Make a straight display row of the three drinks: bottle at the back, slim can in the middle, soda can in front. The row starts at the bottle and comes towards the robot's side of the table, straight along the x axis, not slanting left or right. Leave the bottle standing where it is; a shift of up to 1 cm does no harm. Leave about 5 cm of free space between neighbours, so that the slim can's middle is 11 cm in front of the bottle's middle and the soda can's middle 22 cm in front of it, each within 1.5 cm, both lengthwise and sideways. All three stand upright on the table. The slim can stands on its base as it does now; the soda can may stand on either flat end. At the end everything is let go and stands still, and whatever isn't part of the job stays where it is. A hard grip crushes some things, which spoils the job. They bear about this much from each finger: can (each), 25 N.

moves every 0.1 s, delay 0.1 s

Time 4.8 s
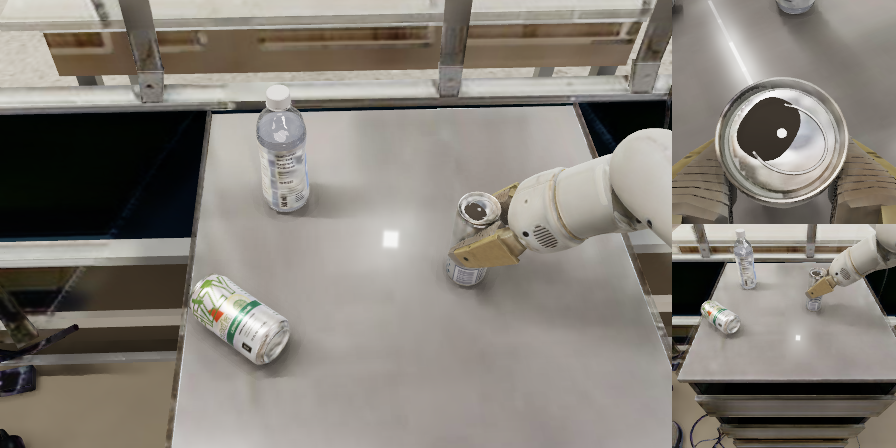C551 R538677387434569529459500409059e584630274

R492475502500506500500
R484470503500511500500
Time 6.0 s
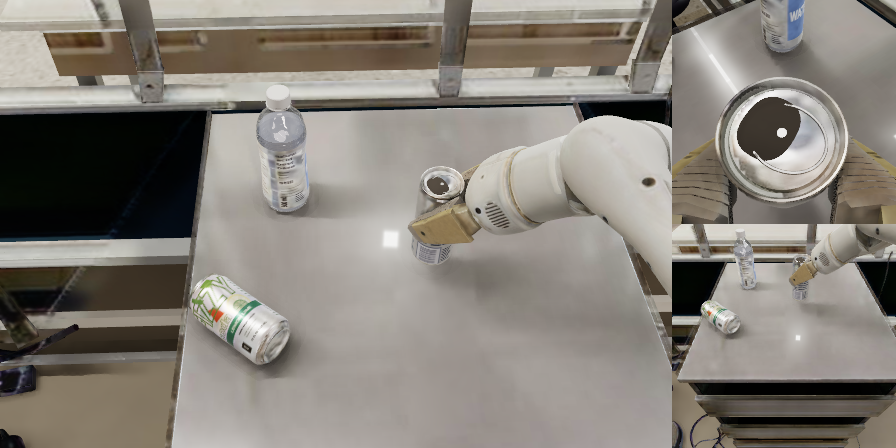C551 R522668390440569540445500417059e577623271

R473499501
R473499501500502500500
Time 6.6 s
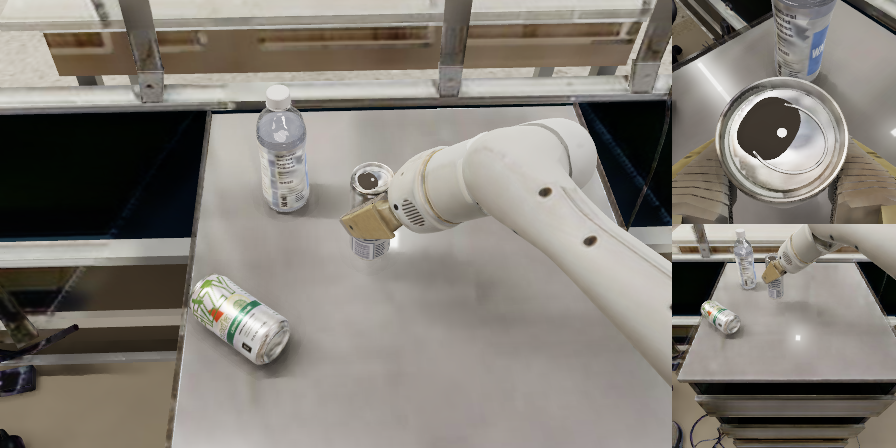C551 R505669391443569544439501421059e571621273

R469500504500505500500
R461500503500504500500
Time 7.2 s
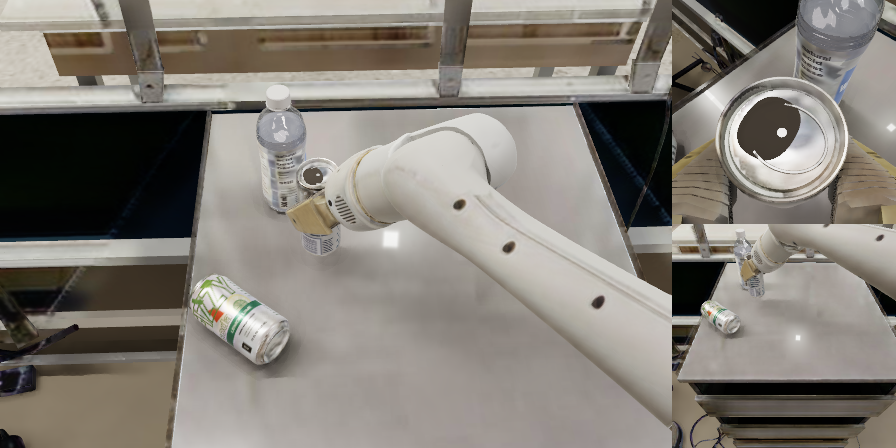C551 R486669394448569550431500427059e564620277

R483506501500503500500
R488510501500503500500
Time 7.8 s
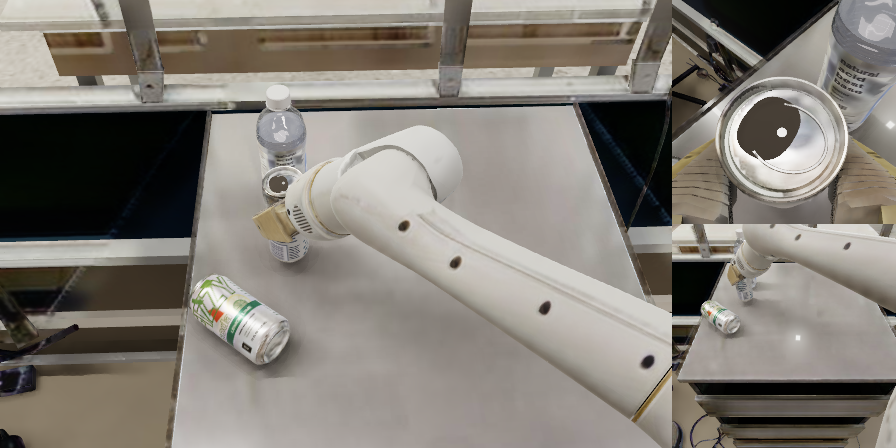C551 R480673395450569552428500431059e560620279

R499508500
R500508500
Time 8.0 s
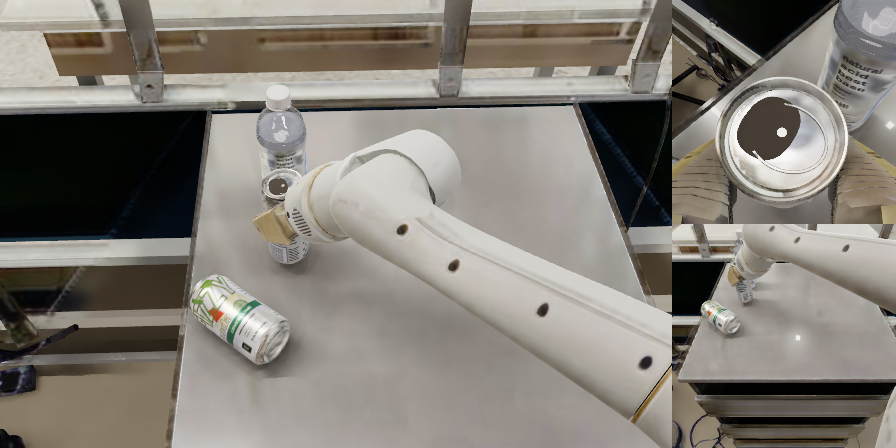C551 R479674395450569552428500431059e560620279

R500508500
R501508500
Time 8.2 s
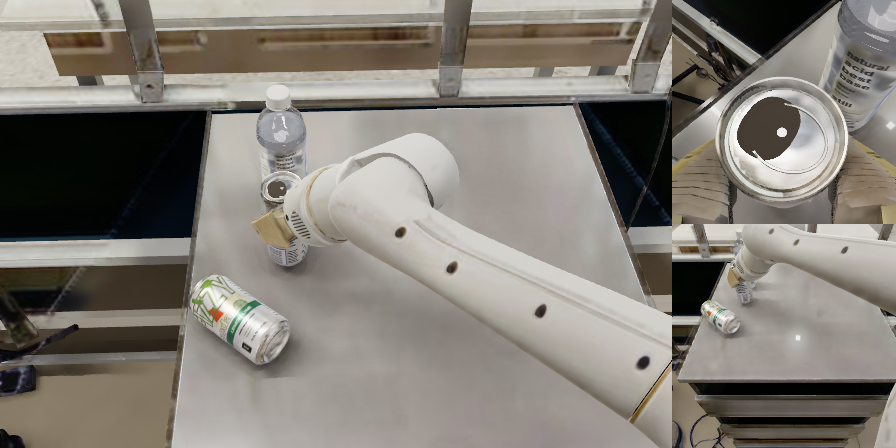C551 R479675395450569552428500430059e560620279

R501507500
R501505500
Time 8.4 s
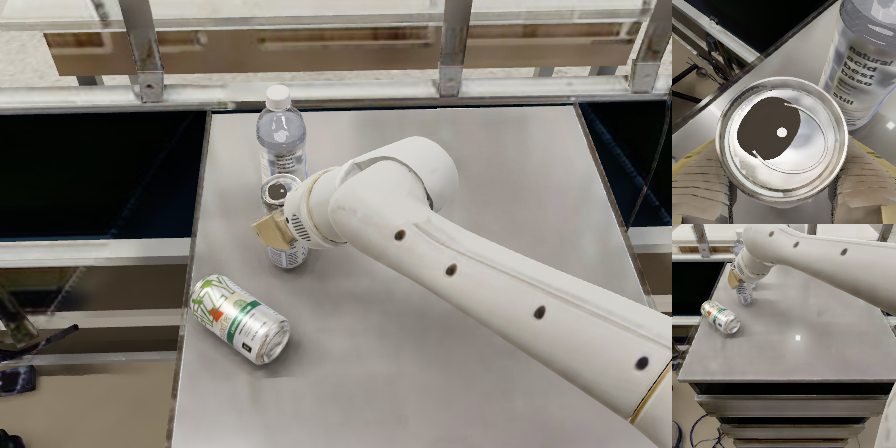C551 R479677394450569552428500430059e560620279

R501503500
R501502500
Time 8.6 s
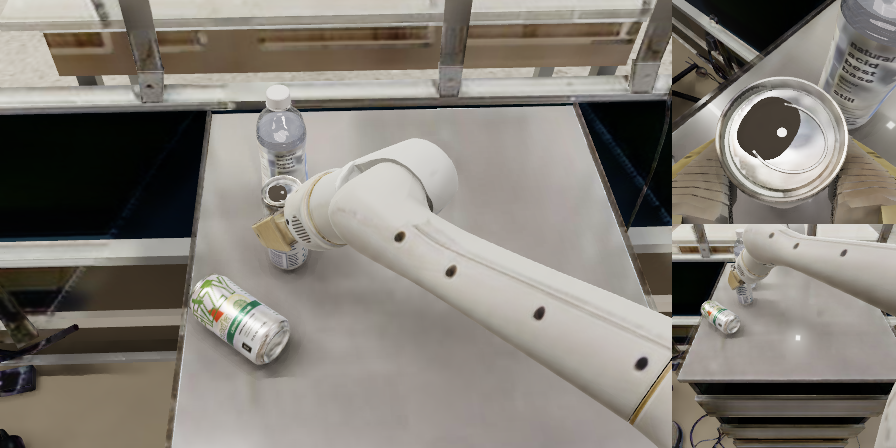C551 R479677394450569552428500430059e560620279

R501502500
hold
hold
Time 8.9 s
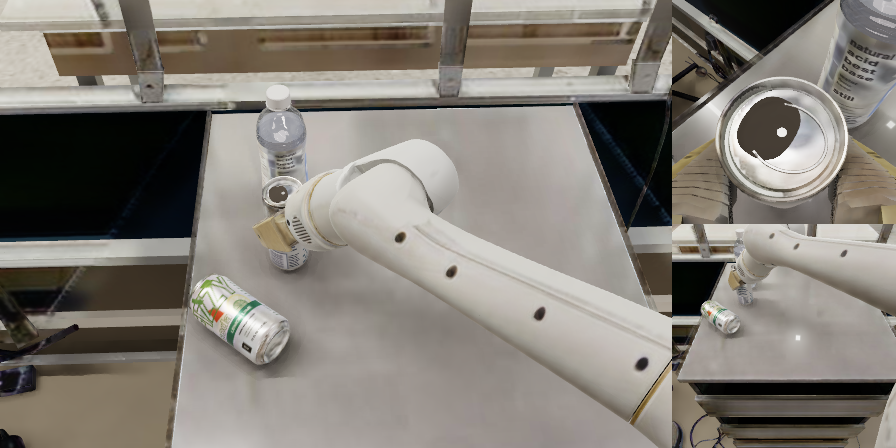C551 R479677394450569552428500430059e561620279

hold
hold
R500500500500500500535
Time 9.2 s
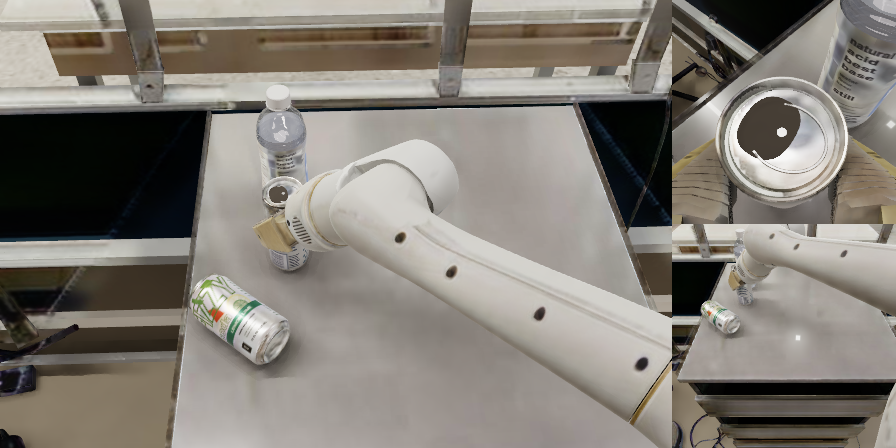C551 R479677394450569552428500430059e561620279

R500500500500500500535
R500500500500500500522
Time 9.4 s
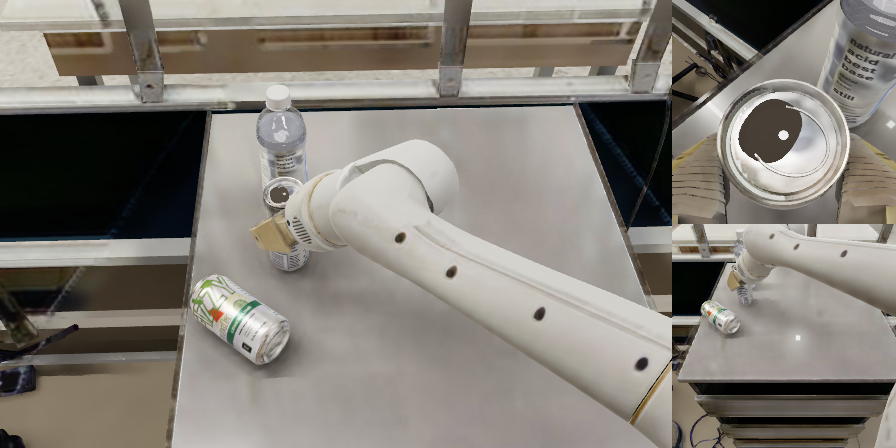C551 R479677394450569552428500430080e561620279

hold
hold
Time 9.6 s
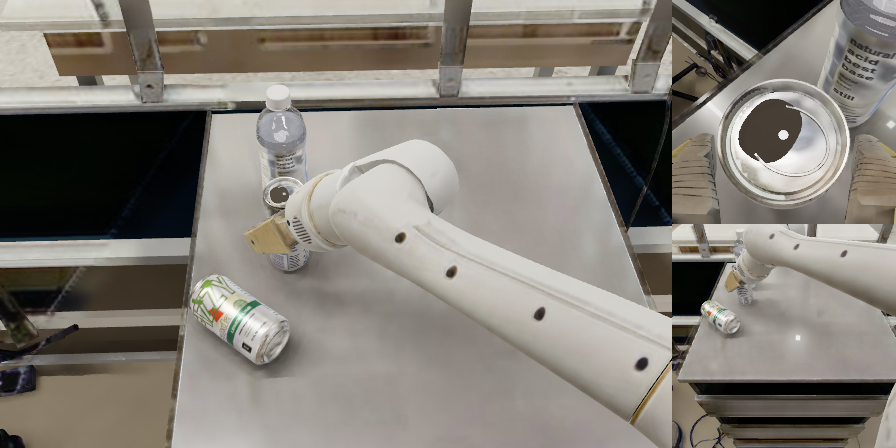C551 R479677394450569552428500430093e561620279

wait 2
R503494497
R506487494
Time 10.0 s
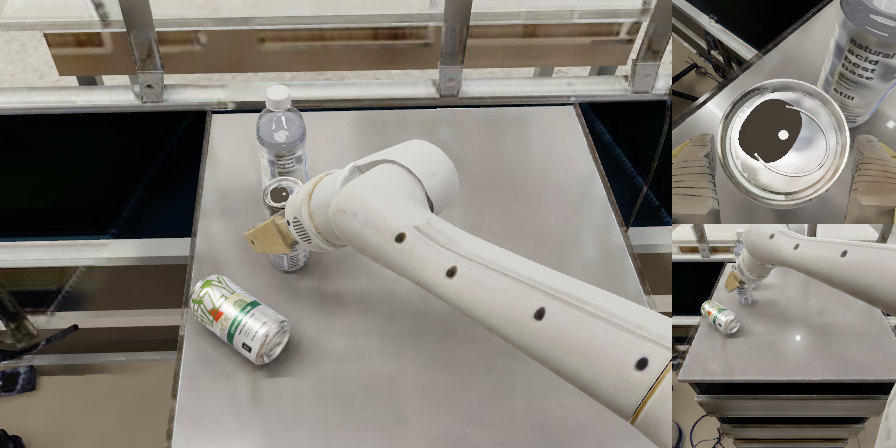C551 R480678394450569552428500431093e561620279

R509482482498499498505
R511482471497499496505
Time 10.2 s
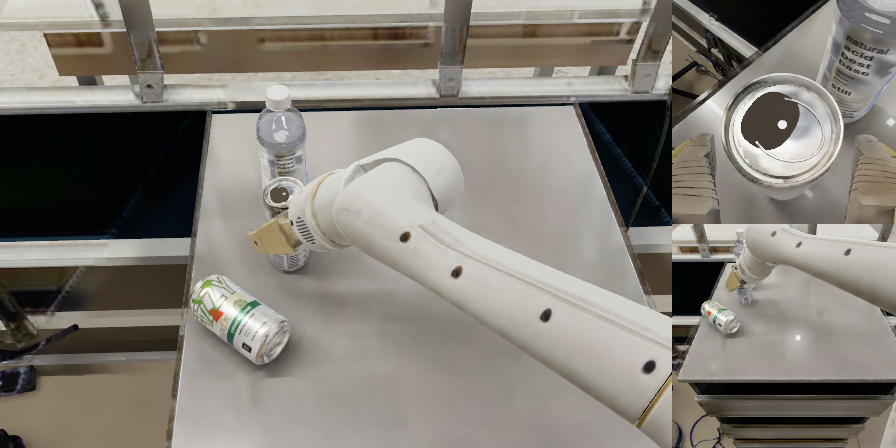C551 R482675391451571550428500430095e562619276

R511481468497498495500
R507487479498499497500
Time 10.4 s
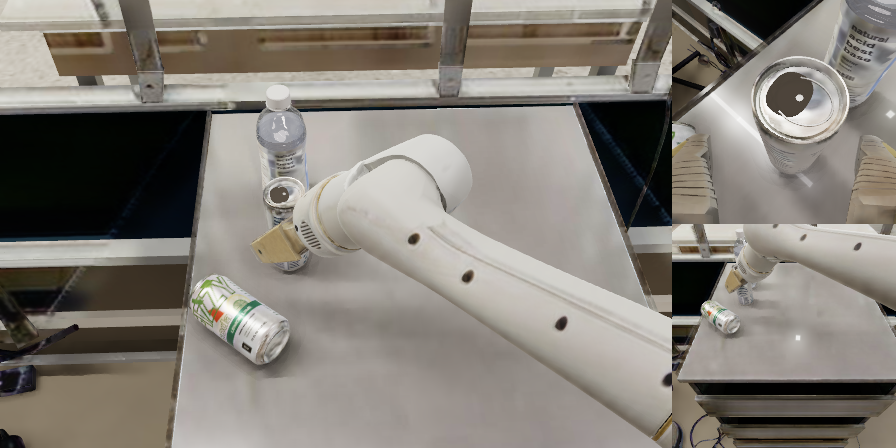C551 R484672384453574548429501430097e563617273

R499489478496498496507
R495492468493497493507
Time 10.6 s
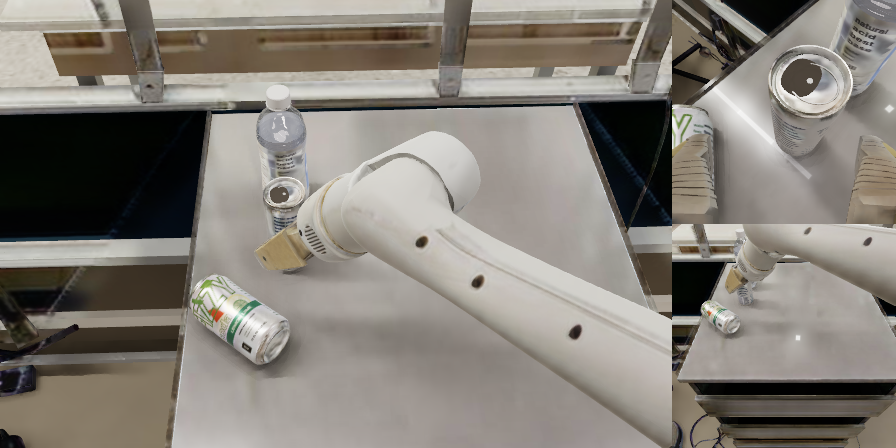C551 R486672380456578545429501429101e564616271

R489487465493496493500
R480489471492495491506
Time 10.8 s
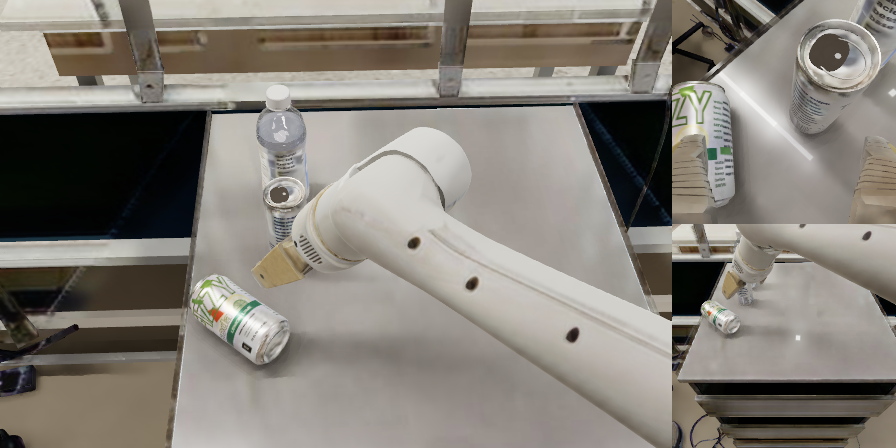C551 R485670373460583539431501427104e563616270

R471492477491495490506
R474497487494496493500
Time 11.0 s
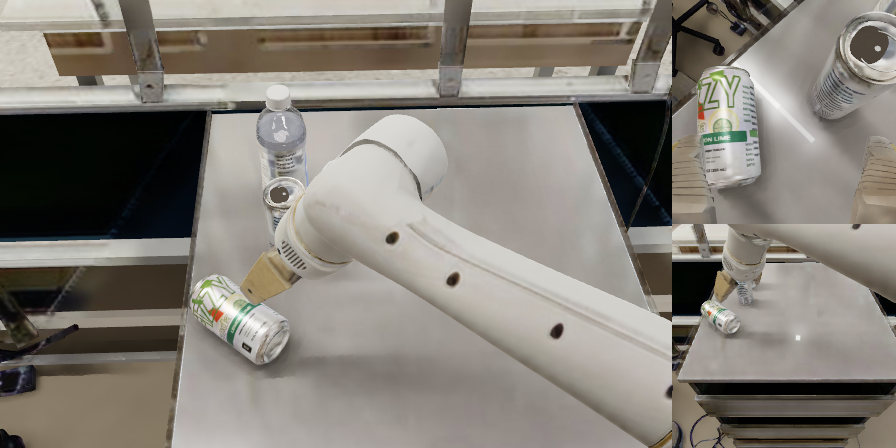C551 R481669369464587534433501426108e561616272

R478502495495497494500
R481504498494498494500
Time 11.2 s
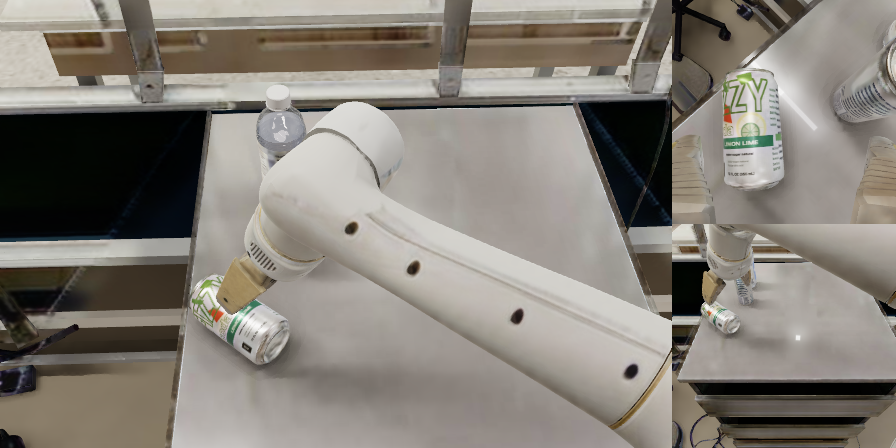C551 R477669366468590529435501424109e557617276

R478505498494497495500
R483504499496498495500
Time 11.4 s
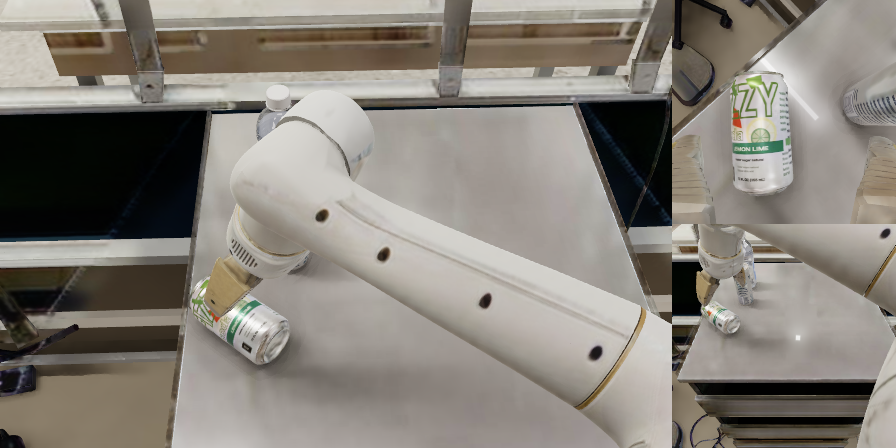C551 R472670366472593524437501423109e551618281

R487502500497499497500
R489502500497499498500
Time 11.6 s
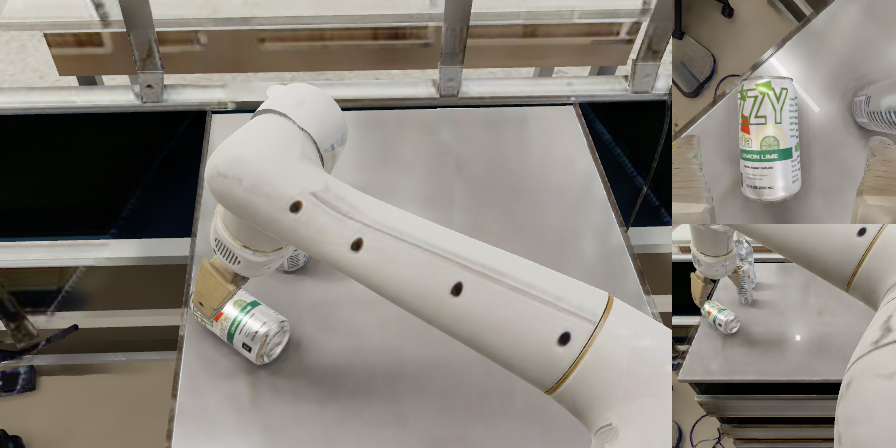C551 R470670365474594522437501422109e549618283

R491501500498499497500
R491501499498498497500
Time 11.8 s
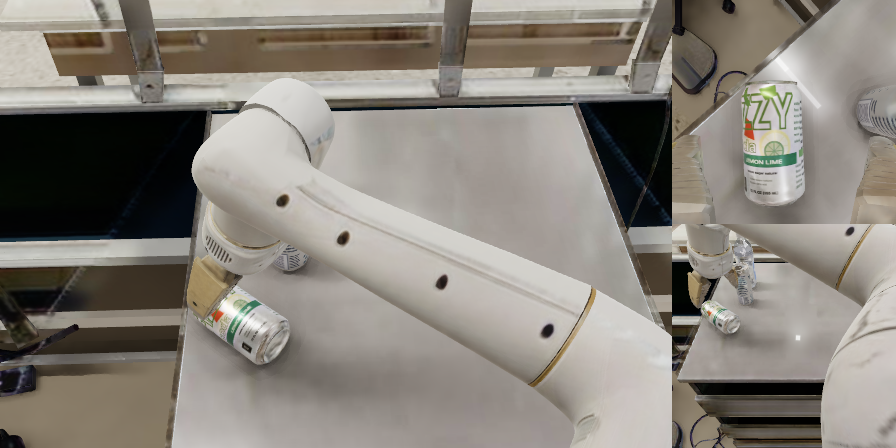C551 R469671365476595520437500422109e547619285

R492501500498499498500
R493501500498499499500
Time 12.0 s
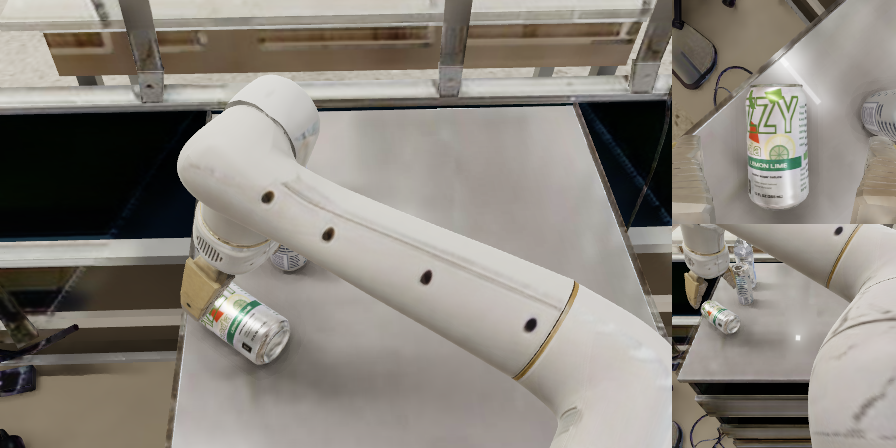C551 R467671365478596518438501421109e544620286

R493501500498499498500
R493500500498499498500
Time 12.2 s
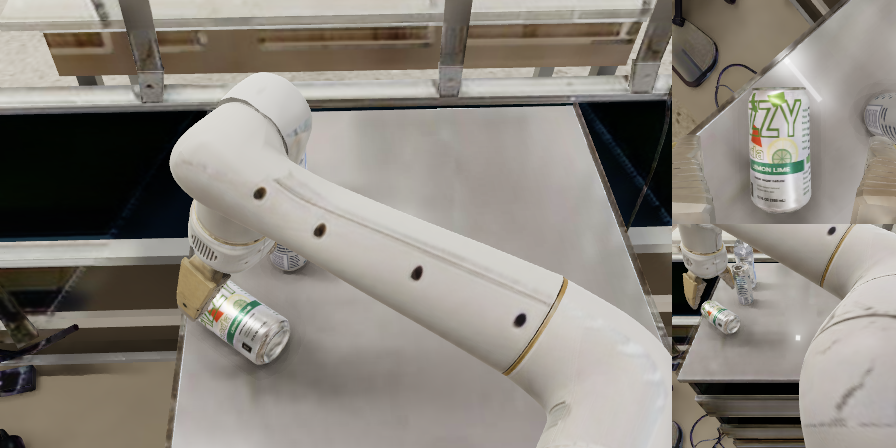C551 R466672365479596517438500421109e543620288

R494500500e490497500
R497499500e494496497
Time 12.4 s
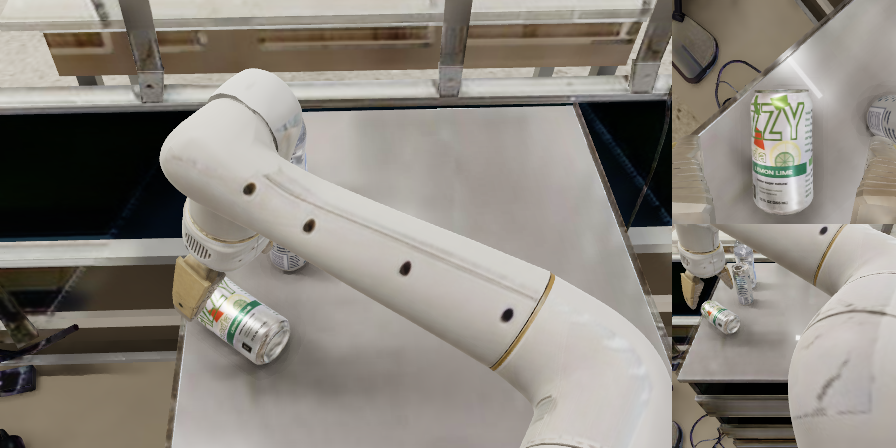C551 R465672366480597515439500421109e541620289

R499498499
R499497498
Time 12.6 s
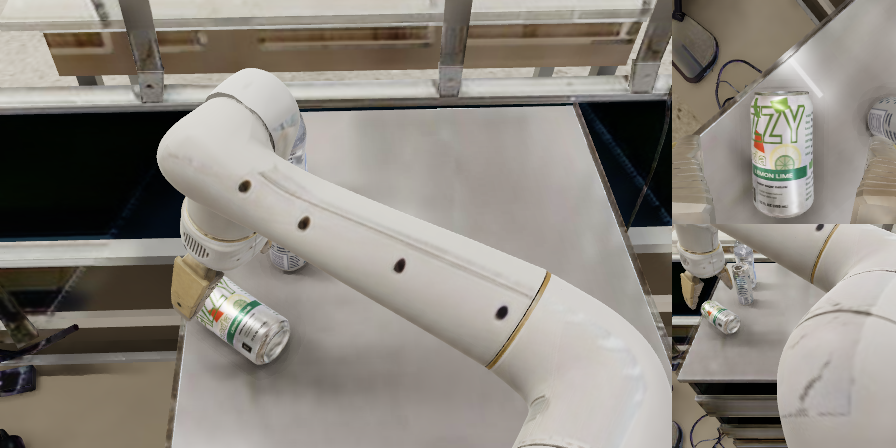C551 R465672366480597515439500421109e540620288

R499498499
R499498499
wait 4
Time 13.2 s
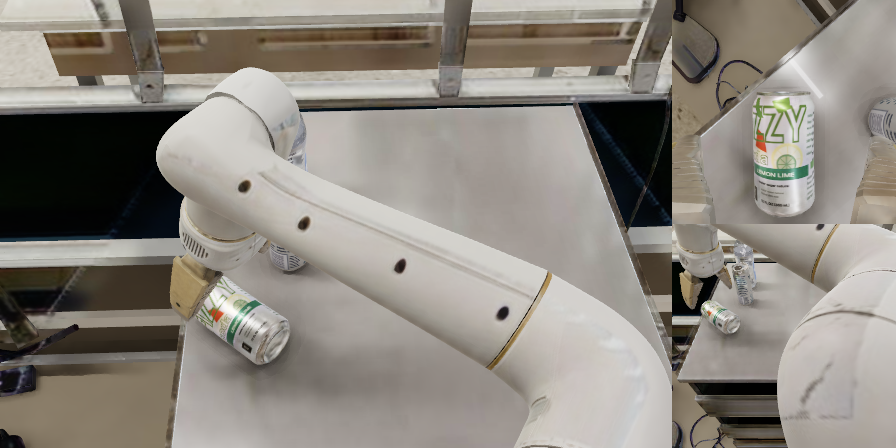C551 R465672365480597515439500421109e539620288

R500512499497500496500
R501525499494500492500
R499536499492499490494
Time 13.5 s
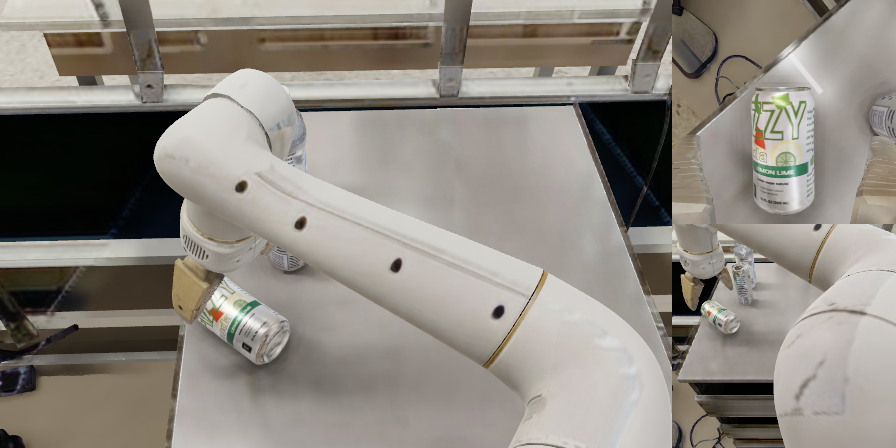C551 R465674365483598513439500421109e538620289

R499538500492499490494
R499524501495500494500
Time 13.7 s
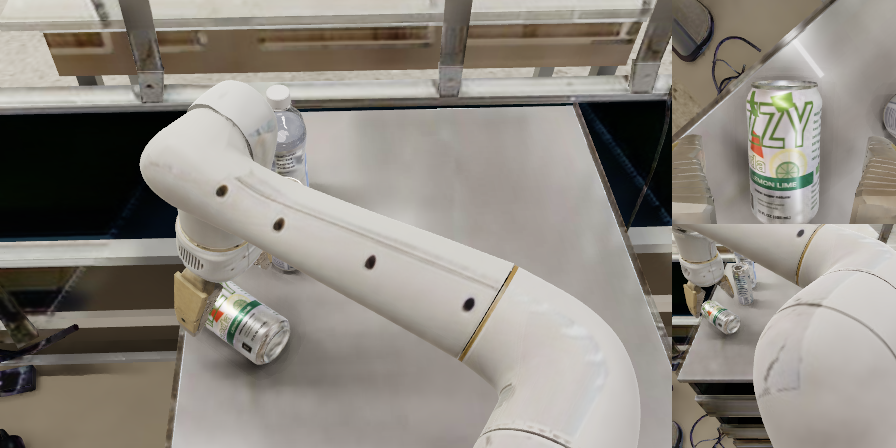C551 R466681365490599507439500420106e534622292

R499517501496500496489e483501504
R500517501496500495494e481501503
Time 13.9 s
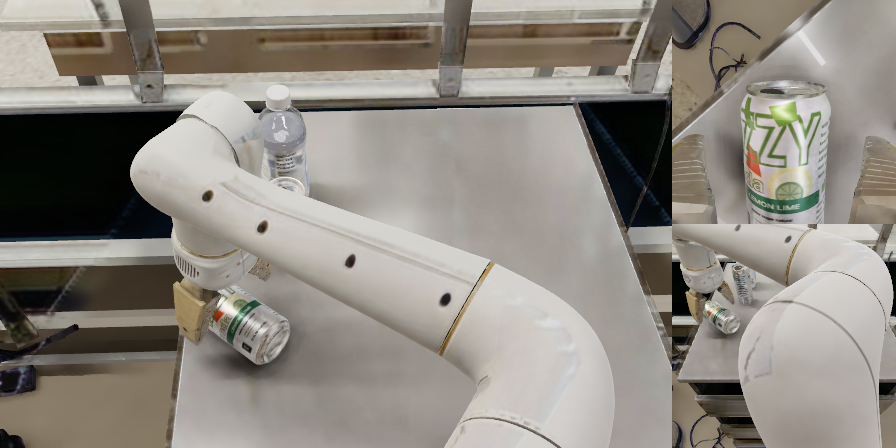C551 R465686365494600504440499420101e531623294

R499516500497500495488
R499511499498500497489
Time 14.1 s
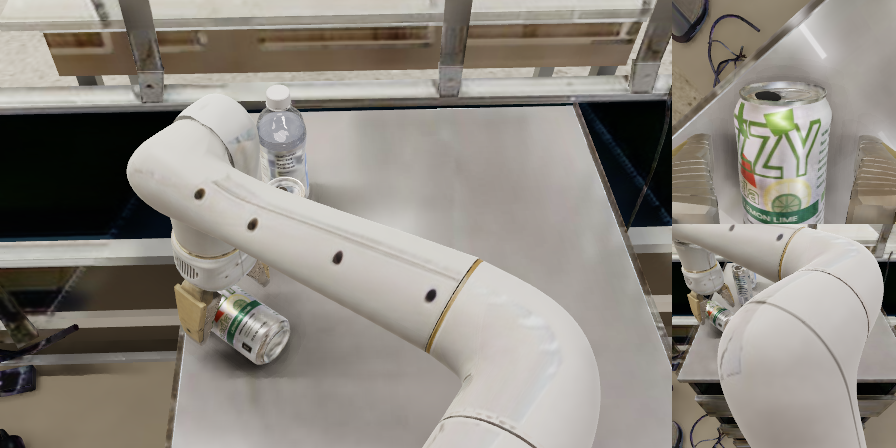C551 R465689365498600501440499420092e527623295

R501506500499500499488
R500503500500500499488
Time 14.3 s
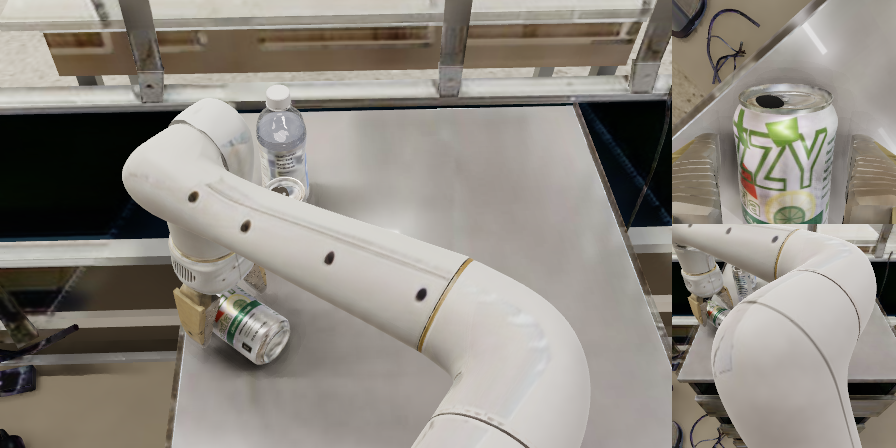C551 R465690365498600500440499420085e526624295

R500502500500500499488
R500502500500500500488
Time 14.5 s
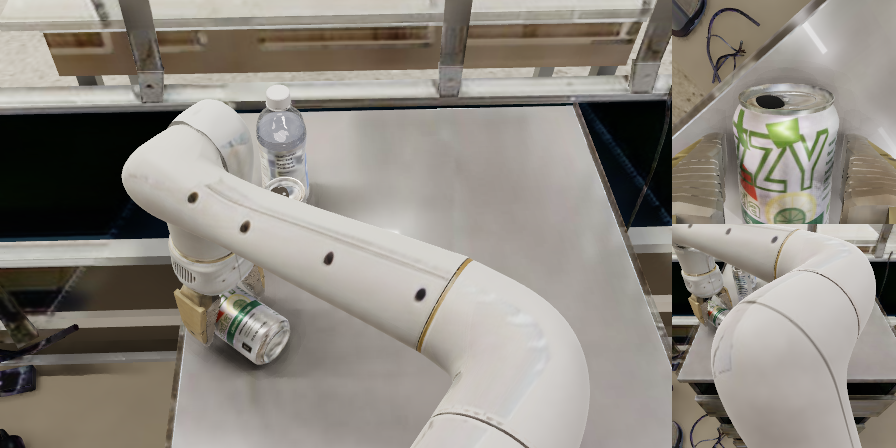C551 R465690364499600500440500420074e526624295

R501502501500501500488
R501502501500501499488
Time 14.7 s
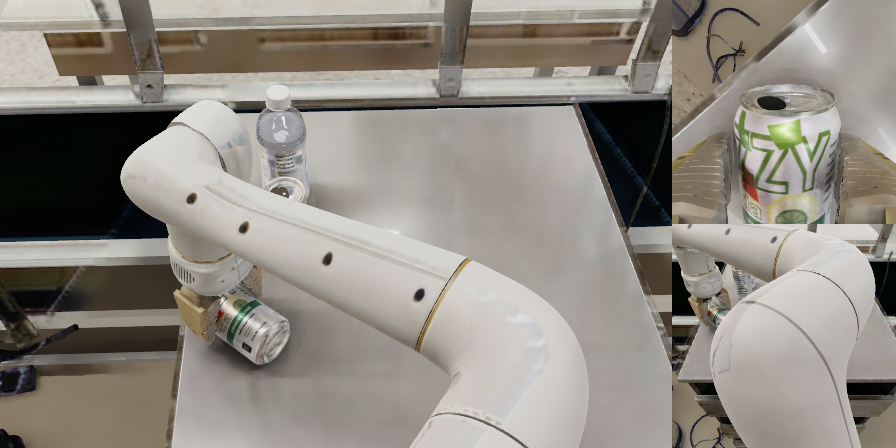C551 R465690364499600500440500420067e526624295

R501501501500500500488
R500501501500500500488
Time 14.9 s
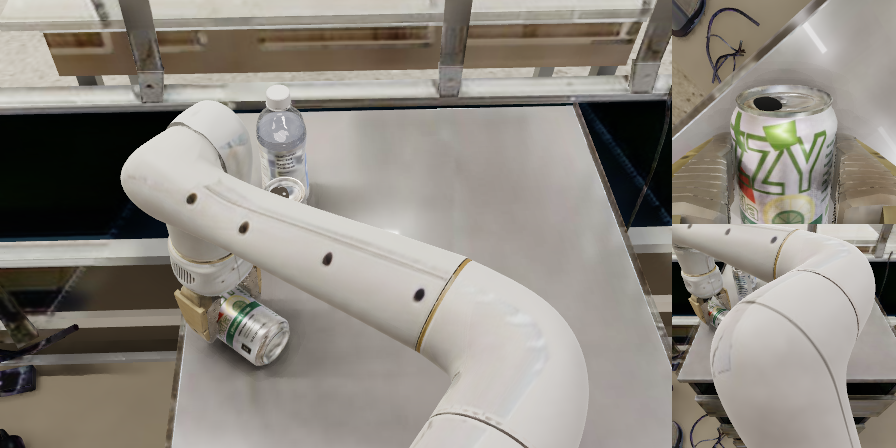C551 R465690364499600500440500420063e526624295

R500501500500500500488
R500501500500500500494
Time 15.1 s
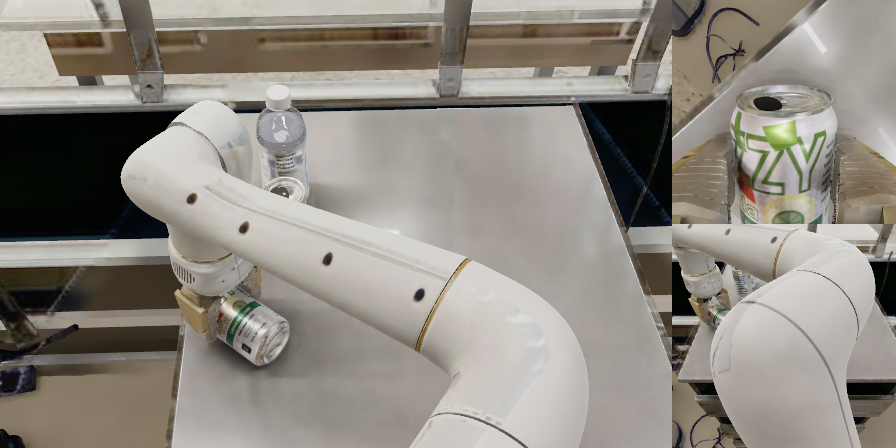C551 R465690365499600500440500420063e526624295

R500501500500500500494
R501493500500500500494
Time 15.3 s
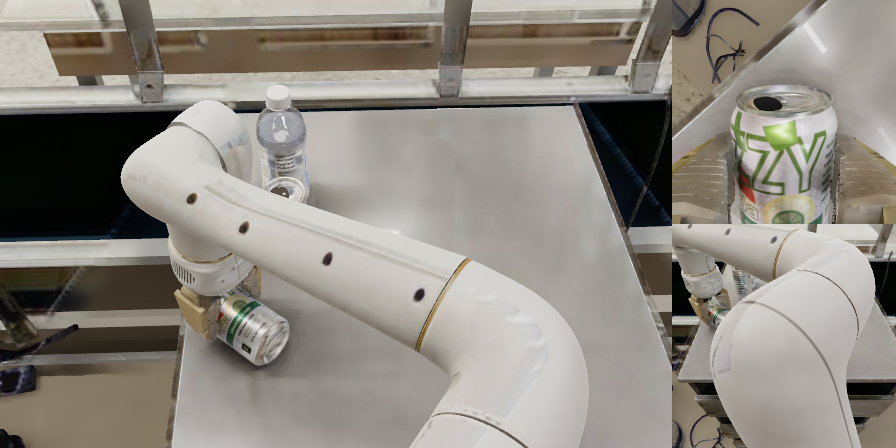C551 R465690365499600500440500420063e526624295

R501485500500500500504
R506475501502499505500e508489487
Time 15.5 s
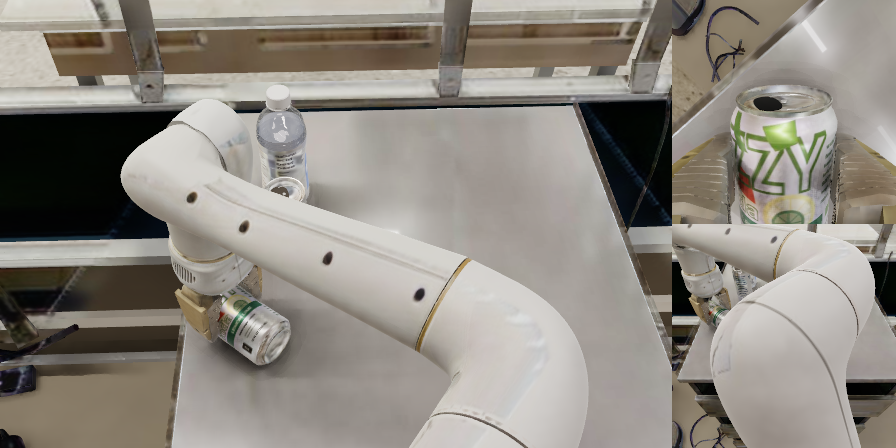C551 R466689365500600500439500420063e526623295

R511470499505498510500e523484478
R511477499504499507500
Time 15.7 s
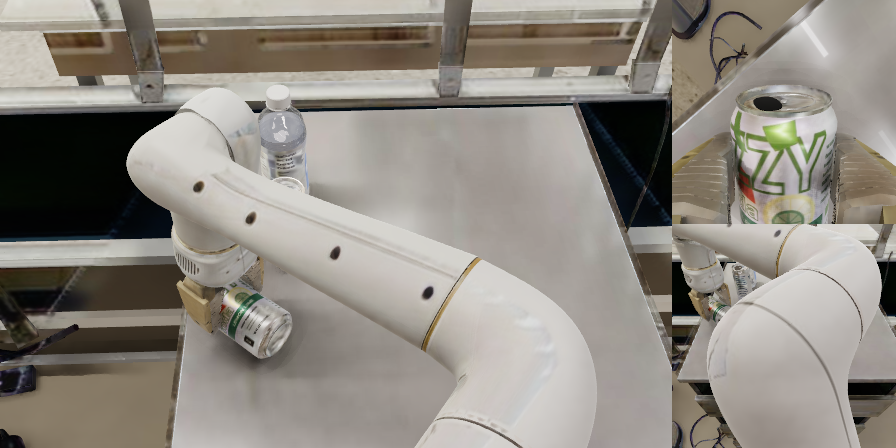C551 R467685365495600502441498420063e528622293

R505489498502499503500
R500498499
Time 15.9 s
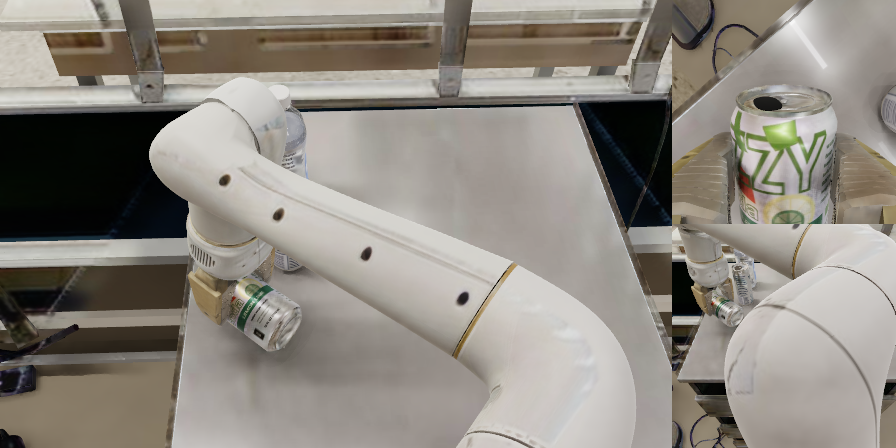C551 R469681365491599504441498419063e532620290

R500497499
R500497499
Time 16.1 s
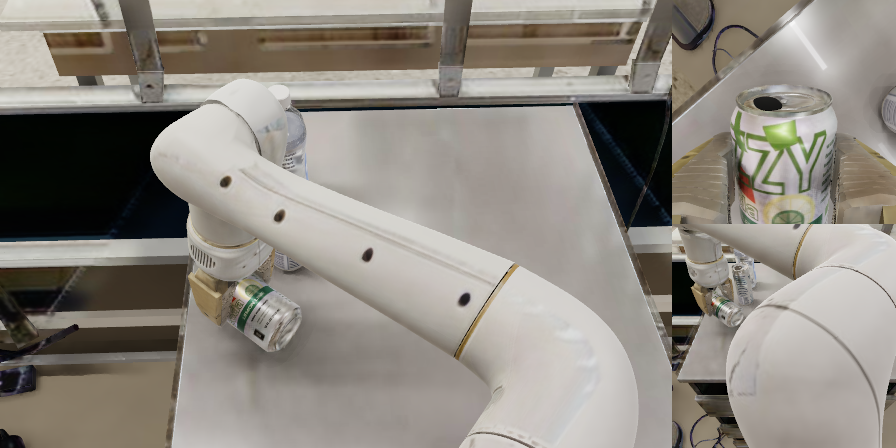C551 R469681365491599505441498419063e532620290

R500497499
R500498499
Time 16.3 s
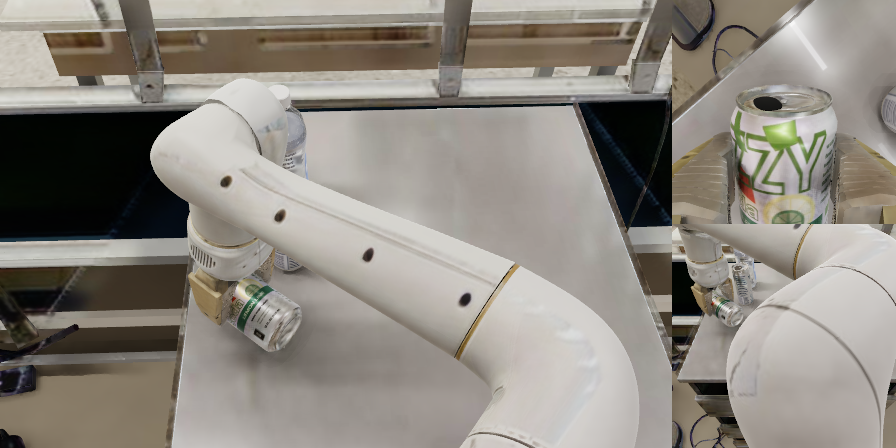C551 R469681365491599505441498419063e532620290

hold
hold
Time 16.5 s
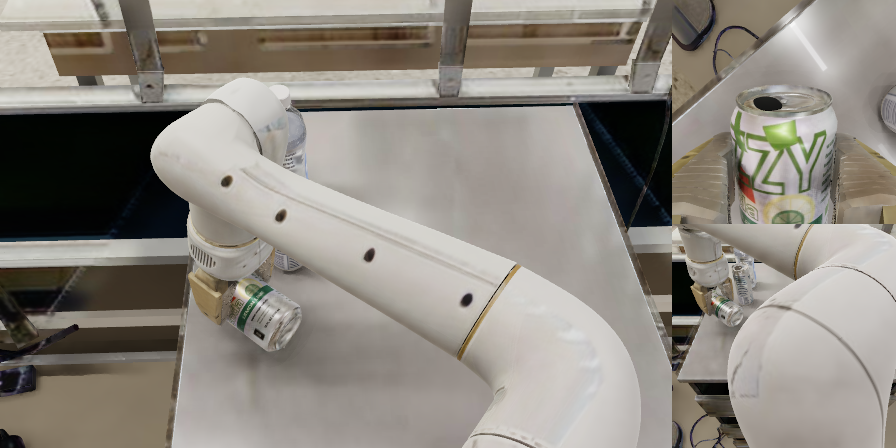C551 R469681365490599505441498419063e532620290

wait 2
R501498500502499505500
R503496500504498509500
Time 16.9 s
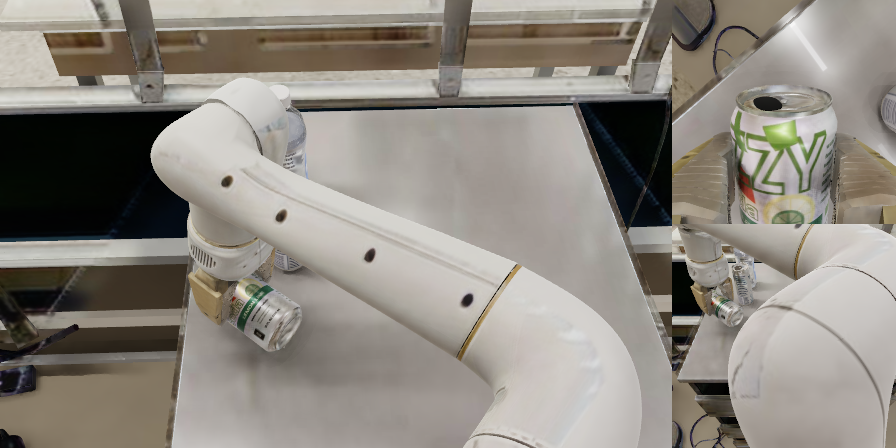C551 R468681365489599505442498419063e533619289

R508492500506498513500
R508490500508498516500
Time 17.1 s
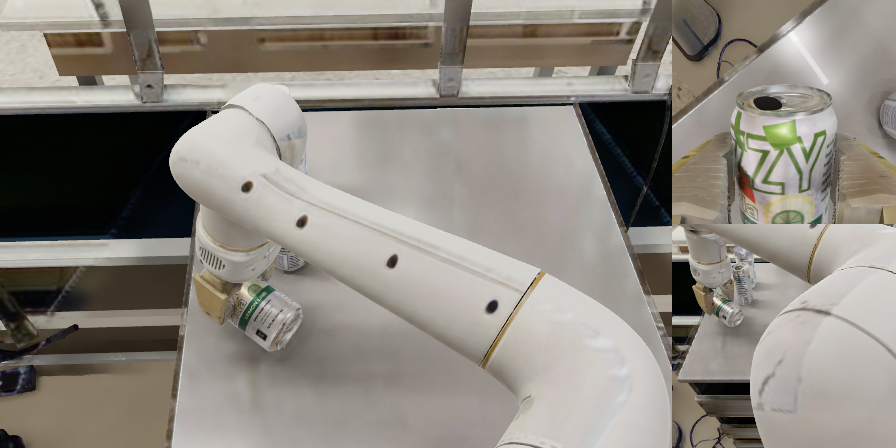C551 R469680365481598509444497417063e538618287

R511489499509498517500
R511489498509497518500
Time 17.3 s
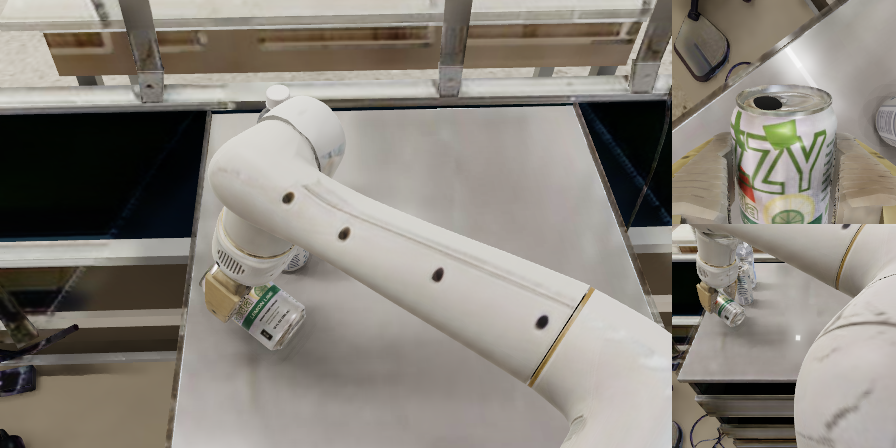C551 R470678365469594514446495416063e546617282

R511490499508497517500
R512490499508498517500
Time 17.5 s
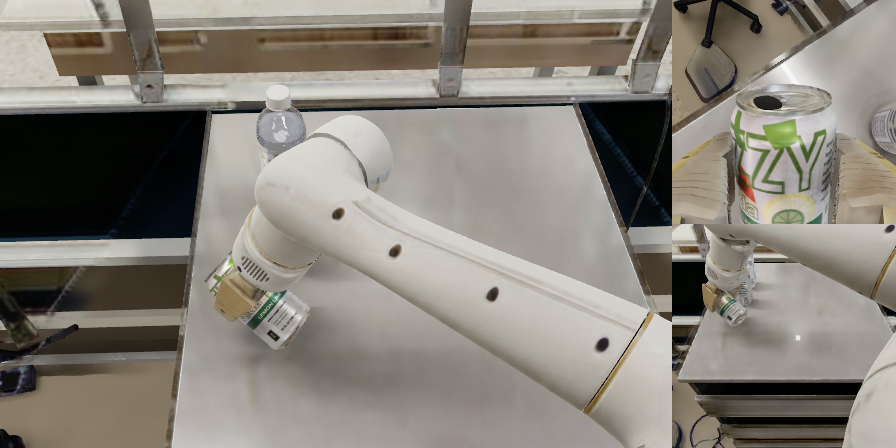C551 R471676365456588519450494414063e554615276

R510491499509498517500
R512491499509498517500
